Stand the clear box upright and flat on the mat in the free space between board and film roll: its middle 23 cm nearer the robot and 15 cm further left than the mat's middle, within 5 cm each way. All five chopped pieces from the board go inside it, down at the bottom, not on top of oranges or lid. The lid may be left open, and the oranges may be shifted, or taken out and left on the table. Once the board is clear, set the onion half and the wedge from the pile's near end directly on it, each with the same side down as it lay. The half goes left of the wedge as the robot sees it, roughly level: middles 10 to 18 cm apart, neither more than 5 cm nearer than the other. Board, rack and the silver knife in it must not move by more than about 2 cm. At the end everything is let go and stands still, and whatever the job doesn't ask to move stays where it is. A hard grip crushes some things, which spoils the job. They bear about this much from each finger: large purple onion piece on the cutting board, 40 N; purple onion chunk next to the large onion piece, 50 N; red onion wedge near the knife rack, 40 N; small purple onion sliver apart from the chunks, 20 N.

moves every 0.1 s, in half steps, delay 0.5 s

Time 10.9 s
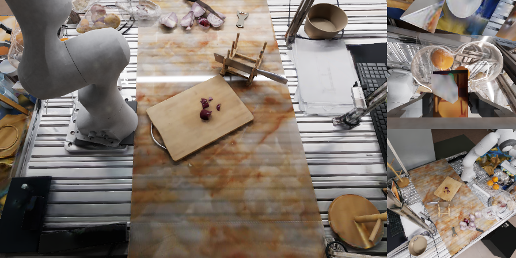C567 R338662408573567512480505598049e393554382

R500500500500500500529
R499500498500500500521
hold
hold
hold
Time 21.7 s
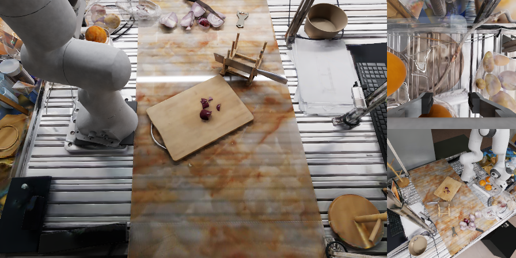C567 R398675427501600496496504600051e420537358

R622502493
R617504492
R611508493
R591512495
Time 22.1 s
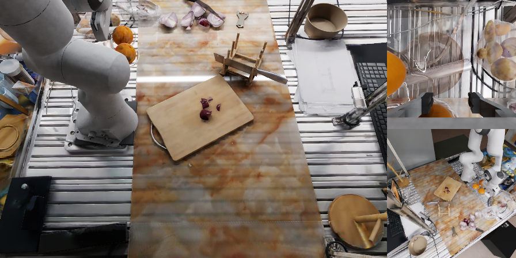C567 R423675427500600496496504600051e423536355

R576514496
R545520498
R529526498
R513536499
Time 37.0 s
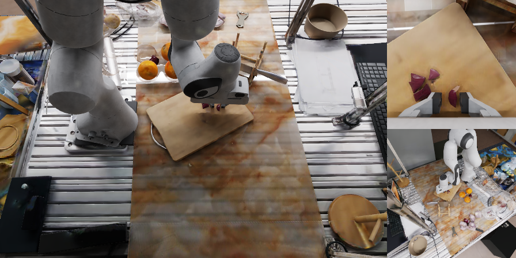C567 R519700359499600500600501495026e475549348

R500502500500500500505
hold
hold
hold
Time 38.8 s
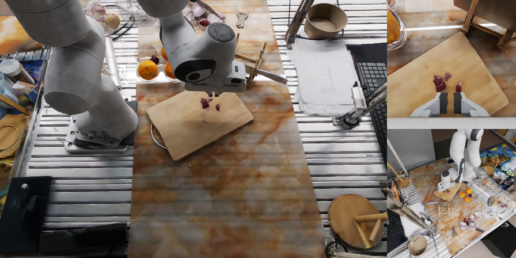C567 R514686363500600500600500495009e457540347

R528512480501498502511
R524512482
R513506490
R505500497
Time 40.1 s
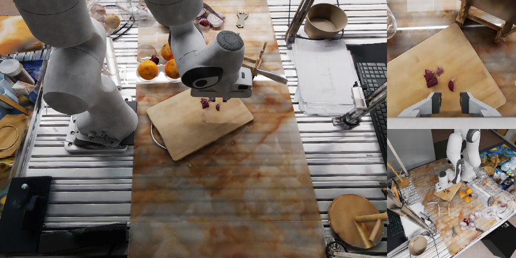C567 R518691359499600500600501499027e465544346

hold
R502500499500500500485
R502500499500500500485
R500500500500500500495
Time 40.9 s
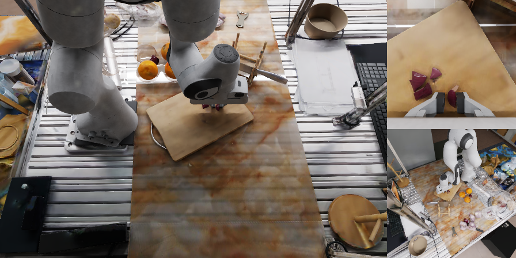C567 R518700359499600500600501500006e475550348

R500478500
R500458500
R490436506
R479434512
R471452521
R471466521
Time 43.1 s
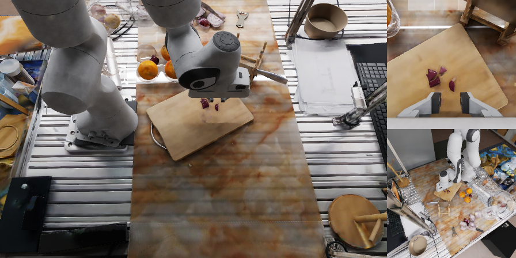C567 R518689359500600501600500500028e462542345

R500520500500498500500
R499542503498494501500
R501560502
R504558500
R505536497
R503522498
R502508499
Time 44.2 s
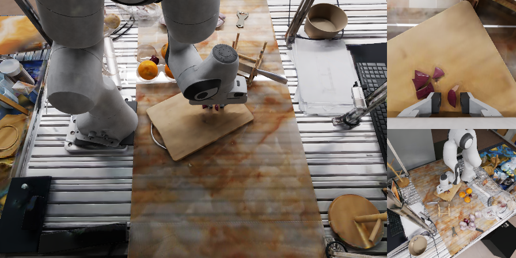C567 R518701359499600500600501503028e475550347

hold
hold
hold
R502480499
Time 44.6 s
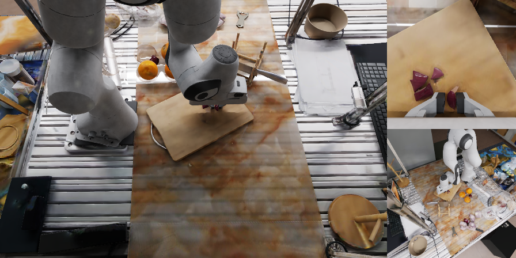C567 R518701359499600500600501503011e476550348

R500458500
R490436506
R477432513
R468450520
R468466520
R481486511
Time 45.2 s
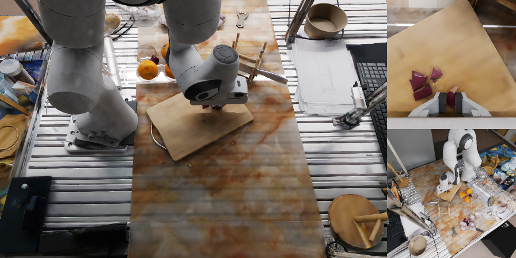C567 R519698359500600500600500502011e472548347

R495494503
hold
hold
hold
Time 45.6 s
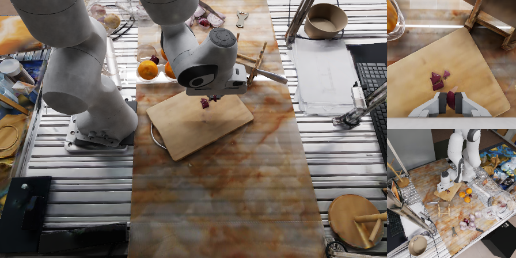C567 R514688363500600500600500503011e460541346

hold
R483494514500510500500
R470488528497520499500
R444474556496536500500
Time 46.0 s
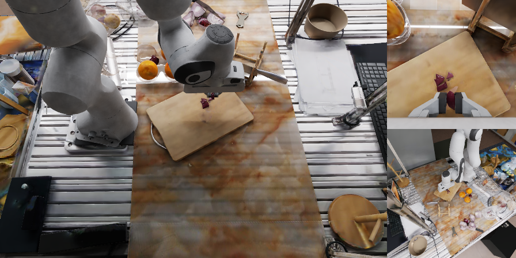C567 R513687363500600500600500502011e457540347

R430468571494548501500
R421468583491554500500
R420472586491556500500
R421480588490558499500
R422482590492560498500
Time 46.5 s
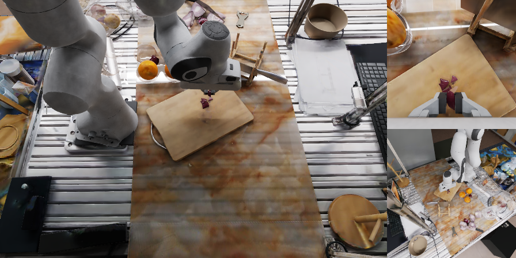C567 R508685368499600499599501487011e452539349

R416490584491560496500
R411494578492558498500
R403500568489558497500
R400502563489560497500
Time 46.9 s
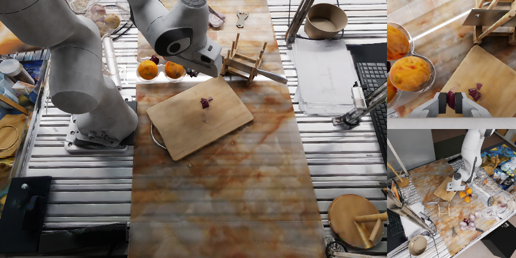C567 R492680386497600494585499448011e437536354

R395510554490560494500
R395516550490558494500
R405528535491548496500
R422532525493540495500
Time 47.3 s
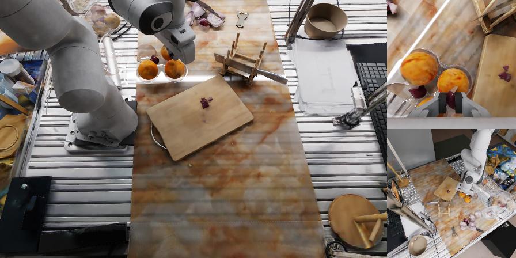C567 R473679403495599489554493416011e429536357

R459542509495524496500
R482550505499510498500
R501556502
R505556502
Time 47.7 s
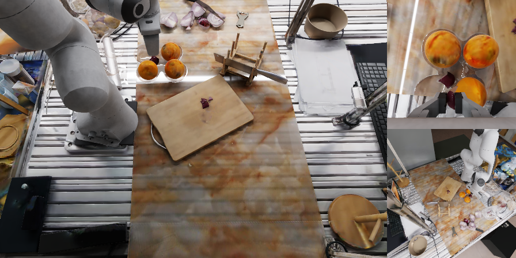C567 R451682413493598484516485402011e429537361

R502540503
R500528504
R502514499
R502508499
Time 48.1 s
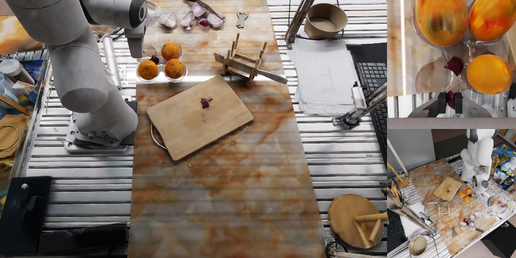C567 R446691414491598483504483402011e445541367

hold
hold
hold
hold
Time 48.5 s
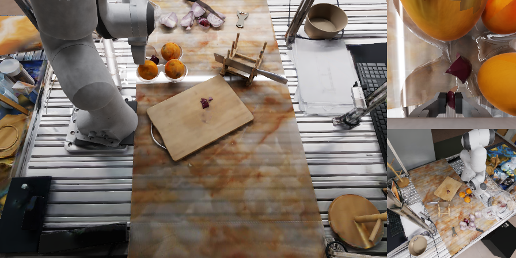C567 R445698414492598483504483402011e456546374

R501500497500500500509
R500500500500500500509
R500500500500500500508
hold
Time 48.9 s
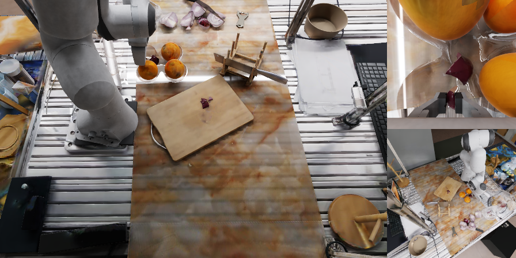C567 R446698414492598483504483402011e457546374

hold
hold
R500478500
R500456500
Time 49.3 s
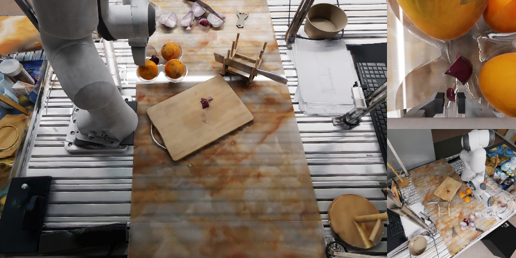C567 R446698414492598483504483402018e456546374

R506432494
R505426493
R532436487500494500510
R555444483503490501510e350484465
R599458463507486501507e406494472
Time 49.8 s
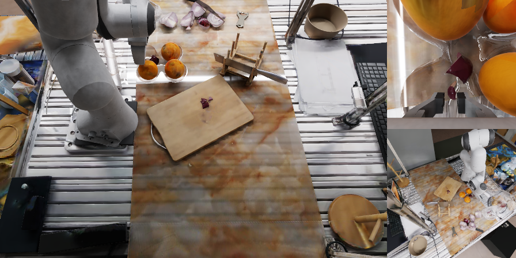C567 R446694415492598483504484401018e451544371

R620474449510484501500
R627494429510484501500
R628498426510484501500
R614504418509482500500
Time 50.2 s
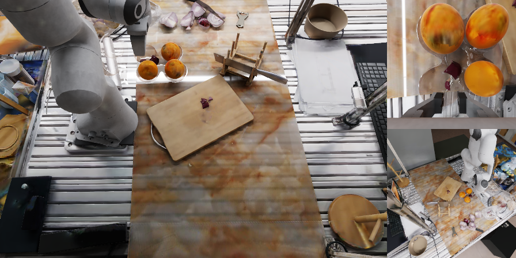C567 R452682413494598483507484402026e432537362

R608512410509482500500
R604524403511482499500
R601532402510482497500
R590540415508484498500
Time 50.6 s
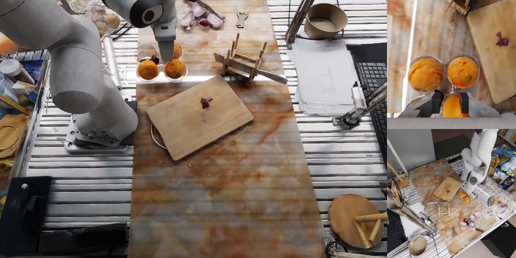C567 R478678400496599490519491402026e427536358

R581544427508486498500
R557534454504492500500
R538522470503494498500
R516506491
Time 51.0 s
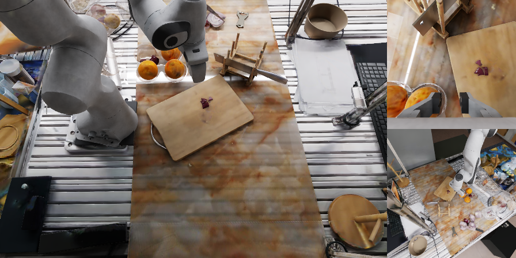C567 R499682381499600496531497405026e443537353

hold
R497502502
hold
hold
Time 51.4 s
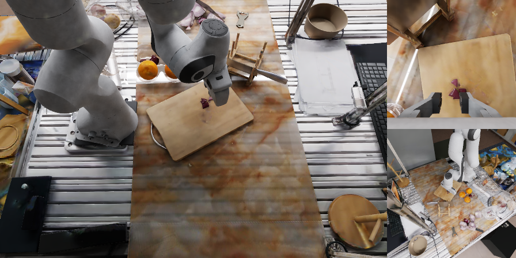C567 R512689369500600500538500408026e461541344

hold
R500522500499510503500
R502544499499520503500
R503560501500514500500
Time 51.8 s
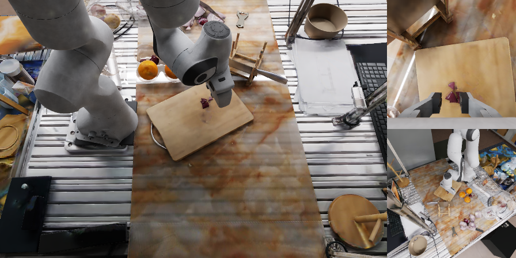C567 R513689369501600500539500408026e464543343

R504556500
R503536501
R504522503
R504506500
hold
R502502499500500500487
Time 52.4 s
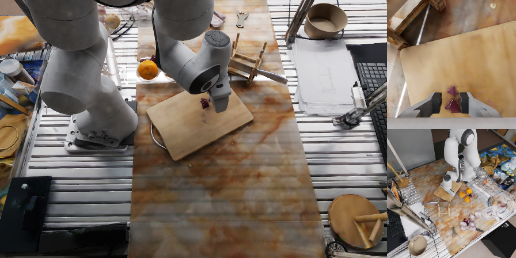C567 R512699368500600500530501405026e472548345

R502502499500500500487
R501502497501500502493
hold
hold
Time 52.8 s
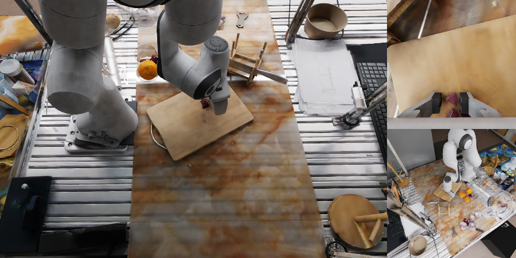C567 R513701369500600500530500405026e477551347

hold
R500480500
R500458500
R491436505
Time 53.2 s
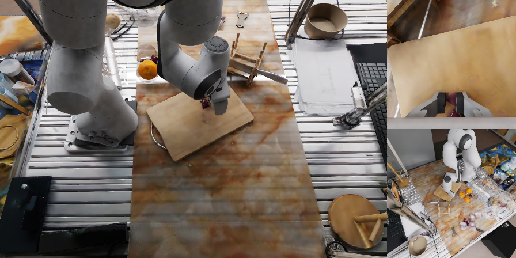C567 R513701369500600501530501405014e477551347

R477430513
R470450524
R472464523
R482484513
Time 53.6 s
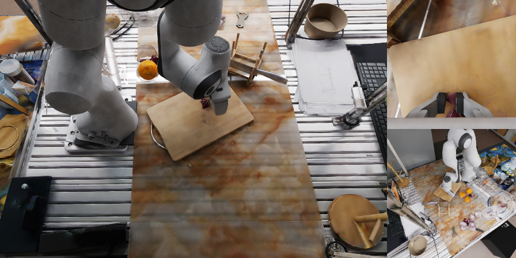C567 R513699369499600501530501405014e473548345

R494494501
R501498497
hold
hold
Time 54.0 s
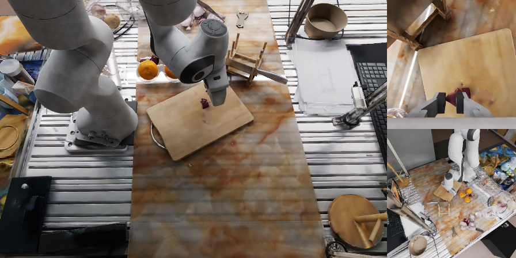C567 R509688372499600501530501405014e461541344

hold
hold
hold
R488494511497502499500
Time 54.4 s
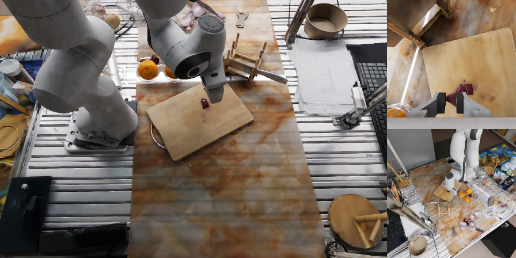C567 R508687373499600501530501405014e456540346

R475486525496504500500
R451474552494508501500
R437468567492510502500
R418468583492510502500
R410470589492512502500
R404478591492514502500
R401484585489514501500
R397496578490514503500
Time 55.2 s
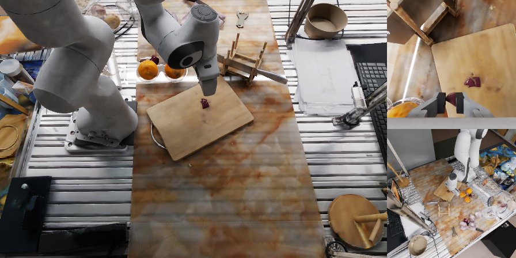C567 R499683381498600497525498403014e447538352

R393502576490512503500
R396514568492512502500
R397522562492512502500
R418530546495510503500
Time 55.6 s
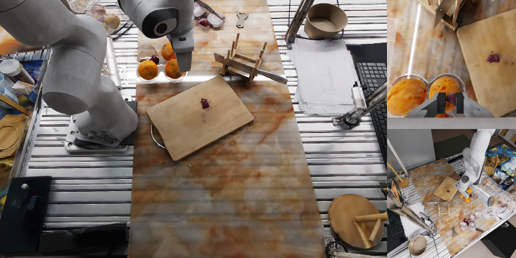C567 R480679399496599491516491402014e428537360

R440534536497508502500
R471544518
R485554511e644542527
R494560506e601546544
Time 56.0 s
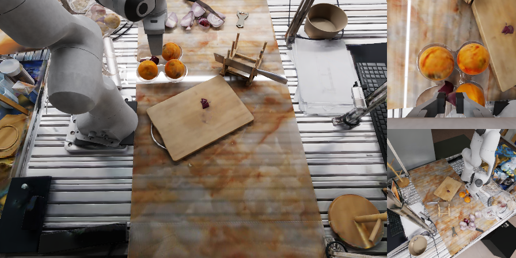C567 R457681413494598484508484402014e428537362

R499556503
R505538504
R499532503
R501516502
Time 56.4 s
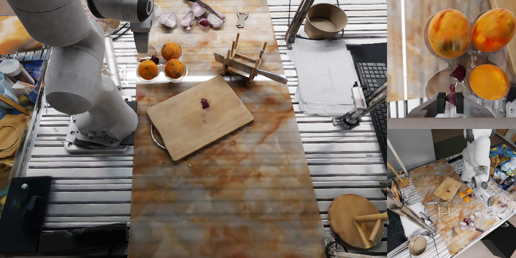C567 R449689418492598482505483402014e450541365

R501506502
hold
hold
hold
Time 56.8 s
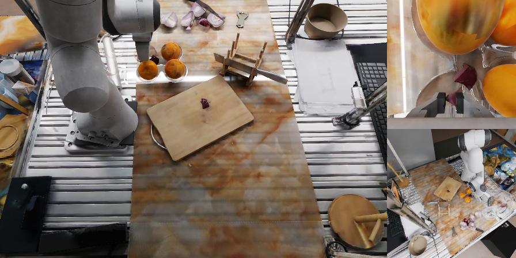C567 R449697418492598482505483402014e462547371

hold
R500500500500500500509
R500500500500500500509
R500500500500500500507
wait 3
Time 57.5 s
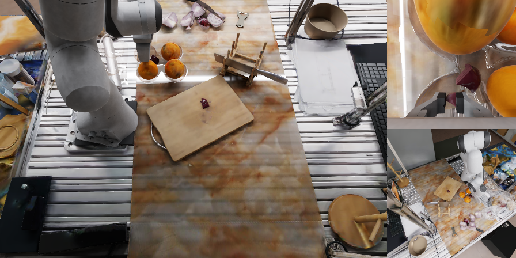C567 R449698418492598482505483402015e463549373

R500482500
R500462500
R503440496
R502432495497502499500
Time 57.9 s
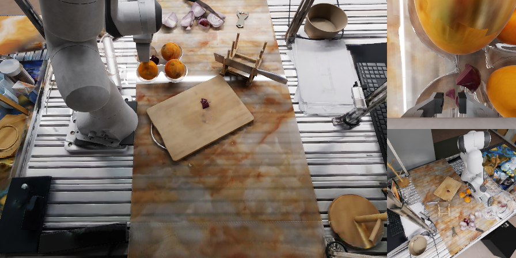C567 R449698418492598482505483402020e461547371

R517440486499512498516
R531448478500520496516
R565462457502536492511e318488499
R588466444504552491500e360500496
R615472431507562487500e425502494
